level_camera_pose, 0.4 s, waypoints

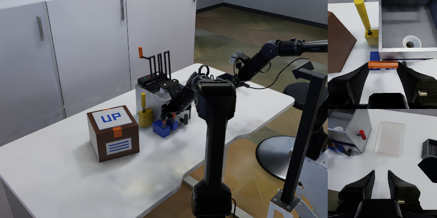R 279 612 1197, -47 81 33, 58 0 82, 30. L 28 669 1072, -39 81 44, 75 0 66, 66. Camera 762, 0 52 86, 100 0 0
R570653549453581533558500582030 L507667518461581544575500566066

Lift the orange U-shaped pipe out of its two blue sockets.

R570653549453582533558501581031 L508663517456581539566499575056
